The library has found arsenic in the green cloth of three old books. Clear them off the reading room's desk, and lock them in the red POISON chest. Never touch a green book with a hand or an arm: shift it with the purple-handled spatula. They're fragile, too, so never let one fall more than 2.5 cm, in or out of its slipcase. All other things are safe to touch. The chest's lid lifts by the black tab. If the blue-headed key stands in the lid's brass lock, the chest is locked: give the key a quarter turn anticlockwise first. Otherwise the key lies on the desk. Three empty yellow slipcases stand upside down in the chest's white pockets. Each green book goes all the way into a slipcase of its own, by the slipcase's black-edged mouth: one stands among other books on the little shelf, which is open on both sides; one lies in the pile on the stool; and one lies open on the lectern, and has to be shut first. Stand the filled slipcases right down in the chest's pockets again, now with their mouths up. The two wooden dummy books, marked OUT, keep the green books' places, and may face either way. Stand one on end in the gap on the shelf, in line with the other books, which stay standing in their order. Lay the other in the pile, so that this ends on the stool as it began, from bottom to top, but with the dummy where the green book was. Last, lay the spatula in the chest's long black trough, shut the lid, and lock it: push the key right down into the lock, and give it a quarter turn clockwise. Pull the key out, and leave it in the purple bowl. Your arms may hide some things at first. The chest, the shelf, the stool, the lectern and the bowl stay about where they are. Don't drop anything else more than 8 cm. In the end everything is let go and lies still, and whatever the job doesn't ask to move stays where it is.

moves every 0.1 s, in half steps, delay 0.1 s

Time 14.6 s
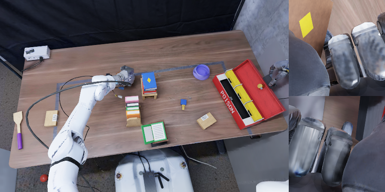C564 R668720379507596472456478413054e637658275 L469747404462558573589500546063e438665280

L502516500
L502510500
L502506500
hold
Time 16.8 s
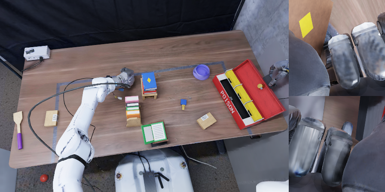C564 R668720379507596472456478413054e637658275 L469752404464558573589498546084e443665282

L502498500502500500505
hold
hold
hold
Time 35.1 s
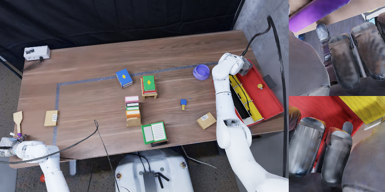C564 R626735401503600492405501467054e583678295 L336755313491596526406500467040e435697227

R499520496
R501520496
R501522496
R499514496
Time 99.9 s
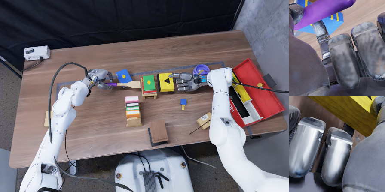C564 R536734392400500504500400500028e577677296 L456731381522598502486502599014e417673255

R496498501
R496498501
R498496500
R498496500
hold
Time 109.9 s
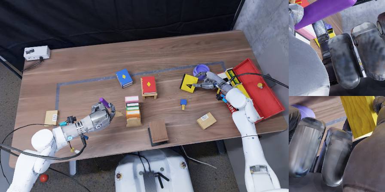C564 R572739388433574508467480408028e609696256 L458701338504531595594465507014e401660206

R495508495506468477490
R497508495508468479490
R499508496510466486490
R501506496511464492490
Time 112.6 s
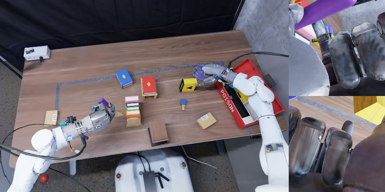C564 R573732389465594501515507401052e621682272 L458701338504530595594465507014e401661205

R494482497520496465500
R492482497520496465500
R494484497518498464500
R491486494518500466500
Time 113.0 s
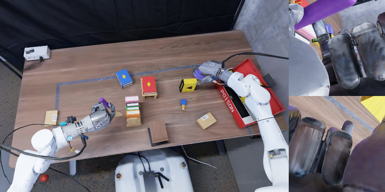C564 R573729390487598513519515403052e623683267 L458701338504530595594465507014e401661205

R491490492520500467500
R491492492520500465500
R491494490518502464500e508500487
R487494490518502464500e504500490
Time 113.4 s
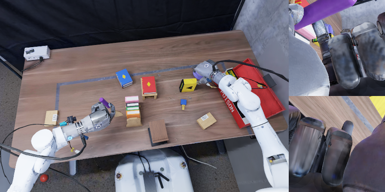C564 R573725390515595528522525406052e623684263 L458701338504530595594465507014e401661205

R486498490516502464500
R484502489516504466500
R486502490518504466500
R484502489516506466500
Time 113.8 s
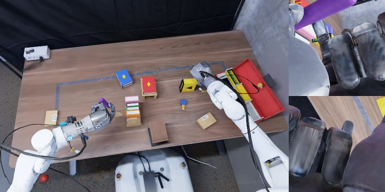C564 R573724389540583539526531409052e622686262 L458701338504530595594465507014e401661205

R482506489513508468500
R479508491515508468500
R480512489514508466500
R480520487510510465500
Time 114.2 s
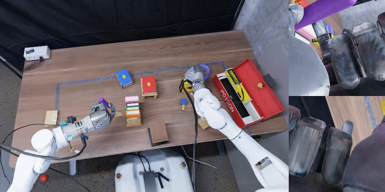C564 R572724388559568544527535410052e617689263 L458701338504530595594465507014e401661205

R478522488507512467500
R475526490506514466500
R471534491500516465500
R465540490495518467500
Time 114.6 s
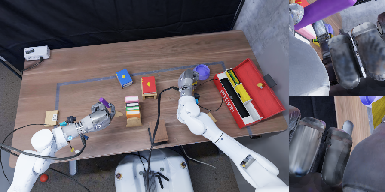C564 R568729386580546539526532409053e603694268 L458701338504530595594465507014e401661205

R458542495486518471500
R454542498482518477500
R471522503488510486500e422500518
R477516504487508492500e434498509
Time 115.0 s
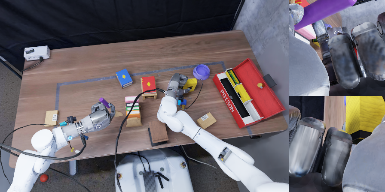C564 R559736385590535527521520404053e585694274 L458701338504530595594465507014e401661205

R484524501483512495500
R479522503483510495500
R485512506487508496500
R493508503492506499500e461494504
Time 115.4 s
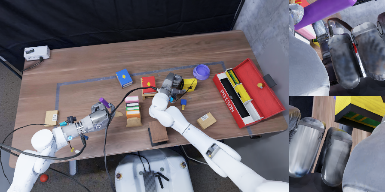C564 R556740385592535518516509402053e575693277 L458701338504530595594465507014e401661205

R499508504494506499500e468498497
R508518501492506501500
R512520502490506500500
R507514505492504501500
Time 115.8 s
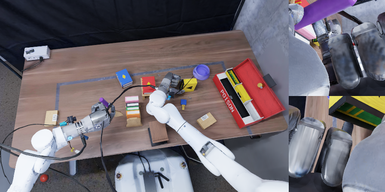C564 R556743385593535512512503401053e569691278 L458701338504530595594465507014e401661205

R505512505492504499500e475494502
R506510503494504499500e476496498
R505510497
R509506497
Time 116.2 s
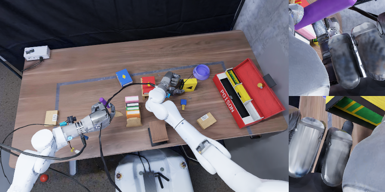C564 R556744386593536509510500400053e566690279 L458701338504530595594465507014e401661205

R504504499
R502502498
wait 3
R500500498500500500460
R500500500500500500460
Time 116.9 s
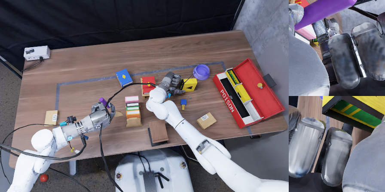C564 R556745386593535509510499400030e566690279 L458701338504530595594465507014e401661205

R500500500500500500471
R500500500500500500475
R500500500500500500475
R500500500500500500475
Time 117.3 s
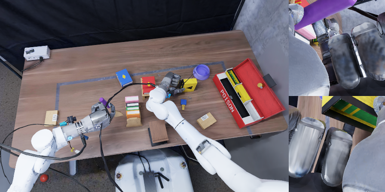C564 R556745386593535509510499400028e566690279 L458701338504530595594465507014e401661205

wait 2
R500492500
R500482500
R509466497503502505490
R517456495505506507490
R537460486510512514490e514526462
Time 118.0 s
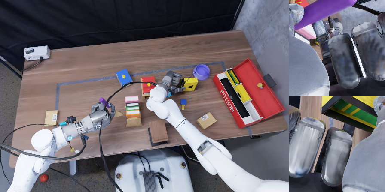C564 R558739385592537508508501400028e568692276 L458701338504530595594465507014e401661205

R548466478515516523490e515532446
R562480466516520529490
R569480465517522529490
R546488479512514516490
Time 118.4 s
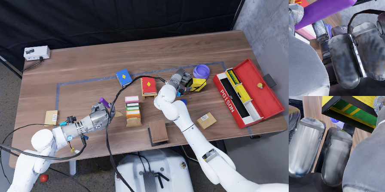C564 R566733381586550503497511401028e571696269 L458701338504530595594465507014e401661205

R544486479512514516490e493518454
R553480474516516523490e489520441
R544488477511514518490
R549490476509516518490
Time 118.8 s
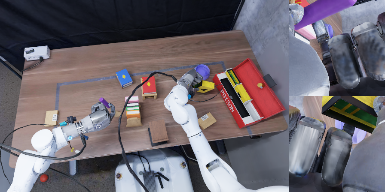C564 R575730377579561500485519403028e571700260 L458701338504530595594465507014e401661205

R551480474514518525490
R544482481512514516490e486508463
R546484477512514516490e482506461
R549482472514518525490
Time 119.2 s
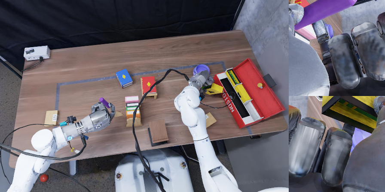C564 R583726373571571498473524407028e572702254 L458701338504530595594465507014e401661205

R548482480512514516490
R544482479514514516490
R551480474516518523490
R544482479512514516490
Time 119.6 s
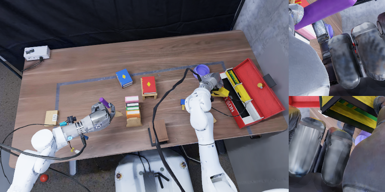C564 R593722368558582498458528414028e571703248 L458701338504530595594465507014e401661205

R546482479512514516490
R553480474516516525490
R546482479512514516490
R548484478512516516490
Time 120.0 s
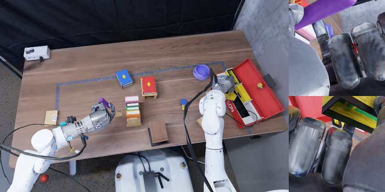C564 R602719364547588500446529421028e571703243 L458701338504530595594465507014e401661205

R551480474516518523490
R570474467520522528490
R573476465520522528490e522504479
R575478466520524528490e528504480
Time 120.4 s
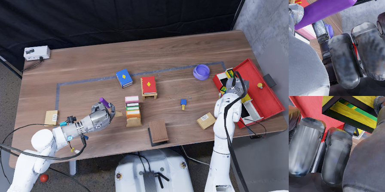C564 R610715360532595506434527430028e571704240 L458701338504530595594465507014e401661205

R577480464518524525490
R573482465518522525490
R573484465518524525490
R575488464518524527490e527502482
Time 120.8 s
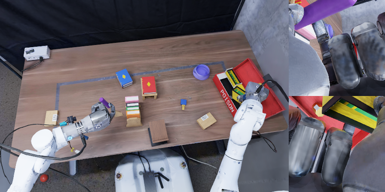C564 R623712354515598515419520444028e574704237 L458701338504530595594465507014e401661205

R572490467520522528490e535504482
R551492476512514514490
R542496479508512511490
R537498482510512514490
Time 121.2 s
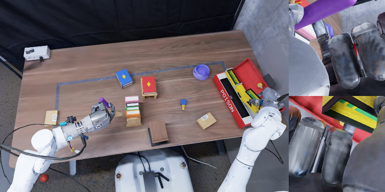C564 R634711349500597525410511457028e578705234 L458701338504530595594465507014e401661205

R544498479512516514490e525500484
R529498486509510510490e531500483
R522506489503506505490
R515512492503504505490
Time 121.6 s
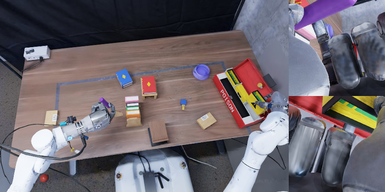C564 R640711346495595530407506464028e581705232 L458701338504530595594465507014e401661205

R515512492503504505490
R513514492503504505490e517498483
R513512494503504505490e523498482
R511512494502504502490
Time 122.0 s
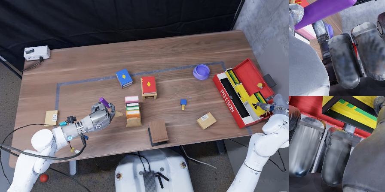C564 R643714345492594533406503467028e582705230 L458701338504530595594465507014e401661205

R509510493502502502490
R507508495502502502490
R507504495
Re511500494
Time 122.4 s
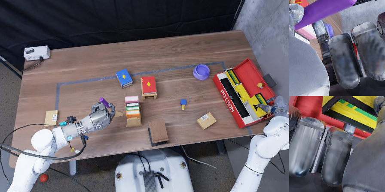C564 R644715344491594534405502468028e584704228 L458701338504530595594465507014e401661205

Re513500494
hold
hold
hold
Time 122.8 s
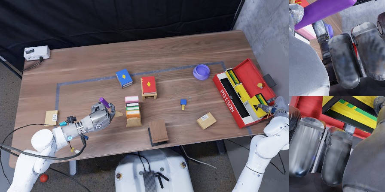C564 R644715344491594534405502469028e585704228 L458701338504530595594465507014e401661205

hold
R500504500
R502508498498502502490
R502514498
R502512500
R500512502
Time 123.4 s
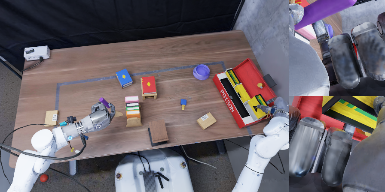C564 R645717343491594533405502469028e585704227 L458701338504530595594465507014e401661205

R498516500e510498489
R498518498498502500490e514498488
R500518498
R500514498
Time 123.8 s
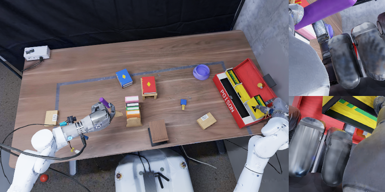C564 R644720344491594533405501470028e586704226 L458701338504530595594465507014e401661205

R500514498
R500516498
R500520498
R500518498
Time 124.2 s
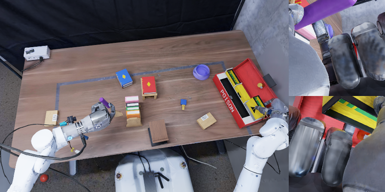C564 R645723344491594533405502470028e586704225 L458701338504530595594465507014e401661205

R500518498e510498491
R500518500e512498490
R500518500
R500516500
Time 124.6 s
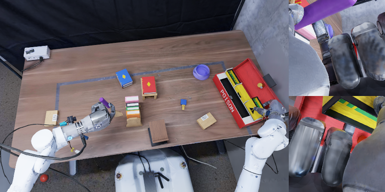C564 R645726344491594533405502470028e586704224 L458701338504530595594465507014e401661205

R502516498
R500516498
R500520498
R500520498
